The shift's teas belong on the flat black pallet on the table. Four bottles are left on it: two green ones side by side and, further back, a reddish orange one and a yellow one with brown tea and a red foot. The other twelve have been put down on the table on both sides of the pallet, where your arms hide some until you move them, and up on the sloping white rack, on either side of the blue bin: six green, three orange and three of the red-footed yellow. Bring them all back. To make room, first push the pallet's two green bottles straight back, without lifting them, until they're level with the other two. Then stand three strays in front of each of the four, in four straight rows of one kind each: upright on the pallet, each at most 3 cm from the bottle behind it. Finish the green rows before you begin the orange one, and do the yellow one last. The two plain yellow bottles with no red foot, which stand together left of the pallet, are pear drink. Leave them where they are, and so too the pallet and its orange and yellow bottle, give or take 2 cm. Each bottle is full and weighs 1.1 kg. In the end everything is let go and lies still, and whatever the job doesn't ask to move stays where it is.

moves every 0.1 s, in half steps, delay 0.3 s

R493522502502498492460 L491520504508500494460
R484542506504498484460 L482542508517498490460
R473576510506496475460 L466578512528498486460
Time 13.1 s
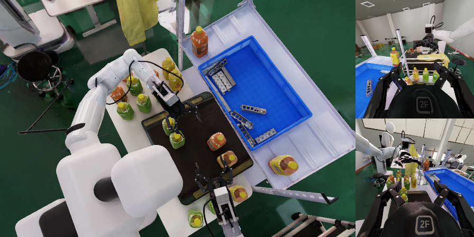C574 R529725277473512596595488528095e514726153 L518723298564507423423508437095e410729355

R466594512509494465475 L457598516536498480475
R457614516507494463487 L448616518540500481487
R456618518508494461495e457552508 L444626519542500480495e429496486
R450620518508494461500e452550509 L442628518544502480500e430492484
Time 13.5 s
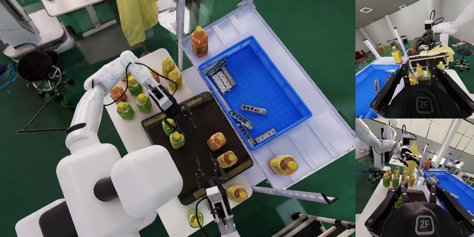C574 R525735278473512595591471530049e510731153 L514732300566512425426528439050e404730354

R452620517508496461500 L439632520543502484500
R448620518506498458500 L442628518546504483500
R450618518504498458500 L440628516545504485500
R446618519503498457500 L441626514545506485500
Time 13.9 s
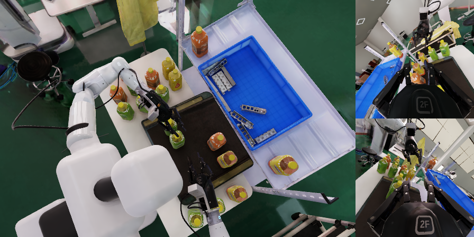C574 R515759282472514595576442531041e501742156 L503756304568524431433559455041e391731350

R448616520503500457500 L439626513545508485500
R443616521501498457500 L439624512545510487500e457508466
R445616523499498456500 L441624514544510488500e457510464
R446616526497500456500 L442626518546510491500
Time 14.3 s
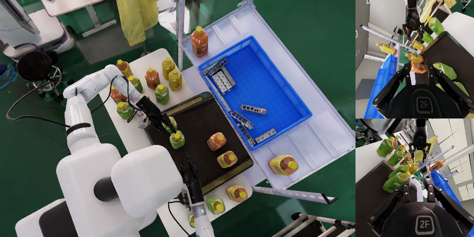C574 R505784286477520595551419529041e488752159 L492781308570537438443581484041e381734344

R444616525494500457500 L446624519546512491500
R447614532490498456500 L451624521546514491500
R451614539488498456500 L458624527545516493500
R458604543489496460500 L469614531540516496500
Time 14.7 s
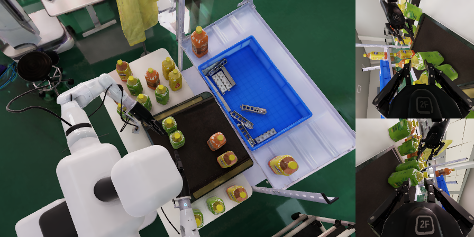C574 R495805290482526595523408530041e475759163 L483803311569548446451586515041e374736338

R464596543490496467500e469514540 L478602531536514497500
R477572535492498473500e487508528 L489576526526510496500
R483552527494498484500 L494556517517508498500
R495524513496500493500 L499528510508504500500
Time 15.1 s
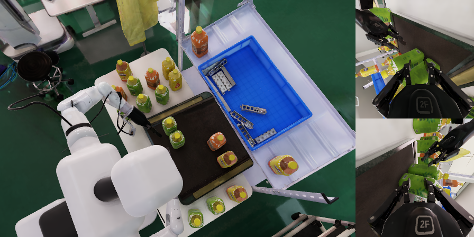C574 R484828297490537592492407537041e461764171 L473828317566561456461578549041e373741331

R501506504 L503508505
hold
hold
hold
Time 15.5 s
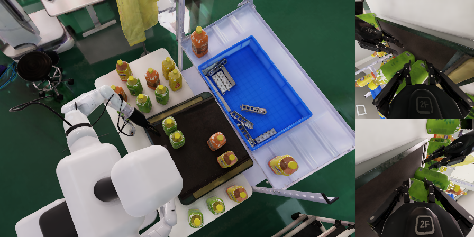C574 R481839303494543590478411541041e459765176 L471840321564566461466570562041e376745329

R510510509497500497500 L512510511500500498500
R524520520495500497500 L523518522499498498500
R534512527495500495500 L535510525
R535504523495502495500e540500506 L542502523
R537500524497502495500e543498501 L544498521503498497500
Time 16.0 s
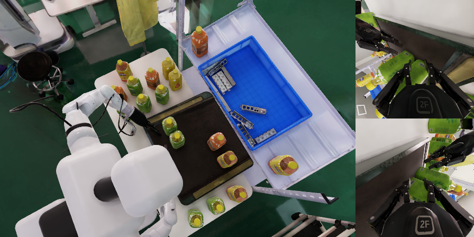C574 R481840303495544590478412542041e459765176 L472841322564566461466570563041e377746329

R544498521497502495500 L546496522
R563498530493504494500 L560496532505498497500
R583496539492506490500 L581492547507496496500
R596492545492506483500 L594490553508494494500
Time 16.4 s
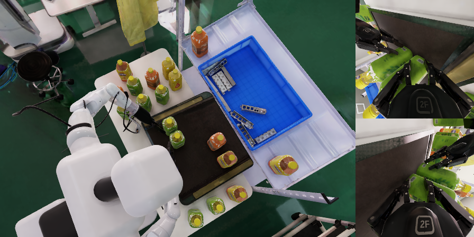C574 R488842308496548588476414545041e467766179 L479844326565566462466570562041e385749332

R594494546489506485500e574488533 L596490553510494494500
R589494547488504483500e575486539 L594490551509494496500
R594494544486504480500 L596488551509494496500
R594492544485504480500 L596488553512494495500
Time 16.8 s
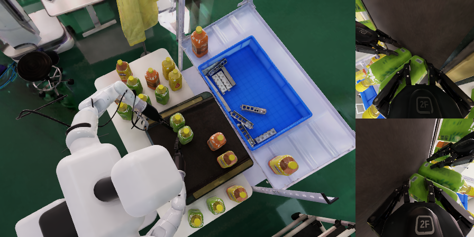C574 R502843315502554584475419552041e476765185 L491845333566567465465568564041e395750335

R589492547484502482500 L596488551512494495500
R582494543484502482500e564470564 L589490547511496497500
R578492540484502482500 L584488542511496499500
R560494532488498483500 L569486536509496498500
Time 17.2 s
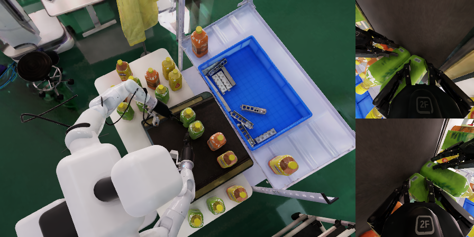C574 R519843324510562578469428562041e487763196 L508845342567568472463564567041e406751337

R549492525491498485500 L555486528507498496500
R526494513494498490500 L530492514
R514494503498496491500 L513494505
R506496501 L507494504
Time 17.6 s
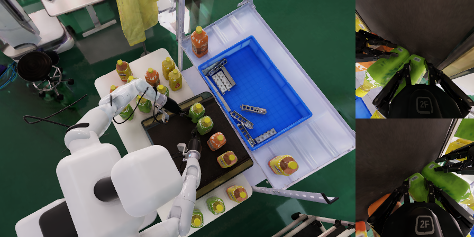C574 R531843331518568571466437569041e501755207 L521844349568570478461560570041e417750339

R506496501 L505494503
R504498501 L505496503
R504498501 L505496503
R504498501 L505496503
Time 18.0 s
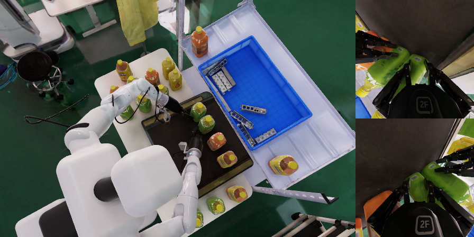C574 R533843332519569570462439570041e506751209 L523844350568570479462559571041e419750339

R504498501 L505496503
L503496503
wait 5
R485490488 L479488495
R469480474 L458478487
R473482450502502509500 L439478497490488508500
R488488433506506518500 L428484509479476517500
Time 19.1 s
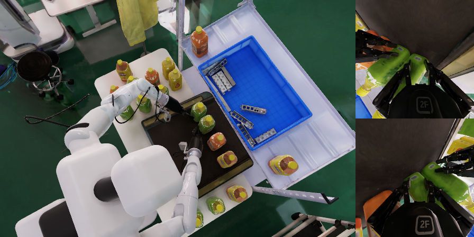C574 R533843332519569570463439570041e506751209 L523844351569569479462559571041e419750339

R514488404509512531500 L432476524474468520500
R522484390513516540500 L435472529472462522500
R537474377511524546525 L438472534472460522525
R534470374510528550525 L440474534470460521525
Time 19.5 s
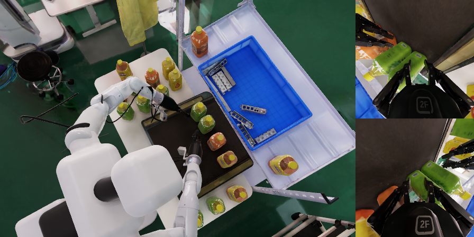C574 R531837322516567573470433568041e509750195 L515835352569570481449565557041e406748340

R531462370507532553517e609316501 L443474537470458521517
R541460356504536559500e592320513 L447472538472458520505
R544450327501538562500e568330492 L449470539472458520500
R543442298499542568500e546342466 L447472538472456520500
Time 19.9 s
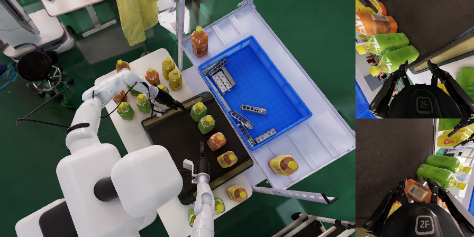C574 R536832302508565576499424565063e522733179 L505828359564575484428566520064e399742345

R529438289497546576500e525360449 L451470539475456518500
R519436292495548575500e509380438 L451472539475456518500
R514438306495546571500e494400433 L450472541473454518500
R514444322492544564500e486422433 L450470541473452518500
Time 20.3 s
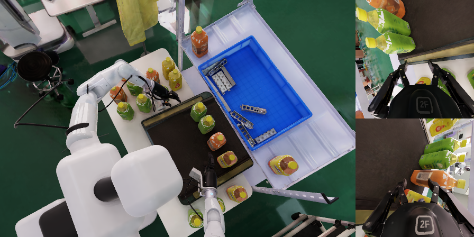C574 R543826287506564577527425560065e532714180 L498821365560579487420558485066e396736349

R513450342492540556500e481442437 L450468541475452516500
R514454363494536548500 L451468539475452516500
R515460376494534542500 L451470539475452516500
R515460384494534540500 L453470540478452515500
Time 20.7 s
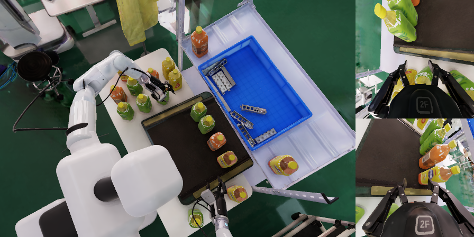C574 R548815255500567574573449546065e532697169 L490814373554583490427542446066e394729353

R515464392495532536500e476498457 L450470541478450515500e494454517
R510470402494528533500 L449472539478450515500e498452518
R506480425496520526500 L453472540480452514500
R501488449496514517500 L458472537481456512500
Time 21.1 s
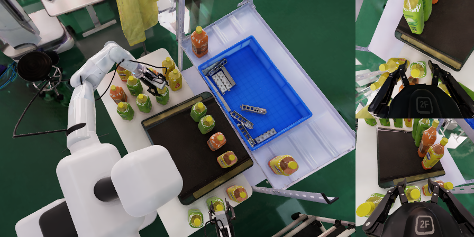C574 R552806228497569572595479523065e528690160 L482807380549587493449522417066e394722356

R498496475498508510500e486508480 L465482526485468511500
R498502491e488506481 L475486518490478508500e500472508
R497506495 L486496507495490505500e495478505
R495506495 L490498508
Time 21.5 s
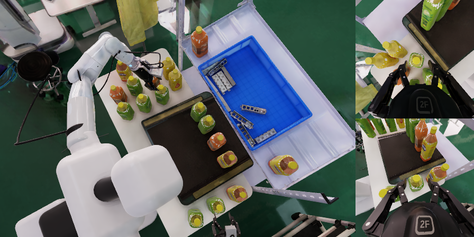C574 R555800213496571571600499507065e525693155 L474801388543590495483503402066e394715359

R497504497 L493502502
R499504498 L490506499
L490506499
L490506498
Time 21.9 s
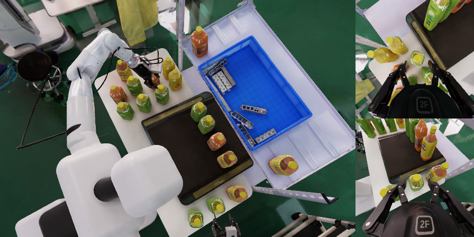C574 R555800212496571571600499507065e524693153 L472799390542591495489500401066e395711360

L492506498
L494504499
L494504499
hold
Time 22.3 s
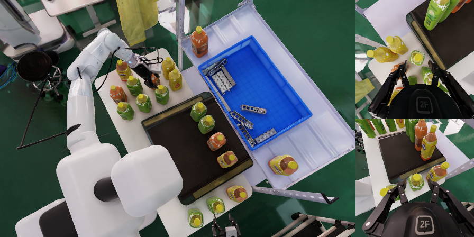C574 R555800212496571570600500506065e524693153 L472799390542591495489500401066e395711360

hold
hold
hold
L509516498
